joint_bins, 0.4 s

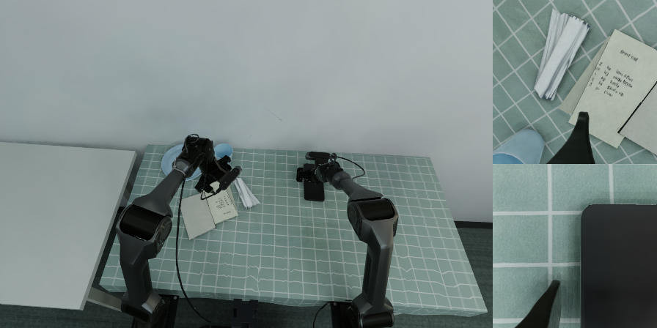R joints 12 128 -84 -14 25 19, 502 -227 14, 47 -3 -88, -5 -100 0, 100. L joints -17 111 -92 -11 71 112, 373 131 147, 3 -21 -98, -77 61 -15, 62. Camera -86 45 964, 56 0 -83, 4 -100 3

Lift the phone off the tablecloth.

128 128 128 128 128 128 229 128 128 128 128 128 128 161
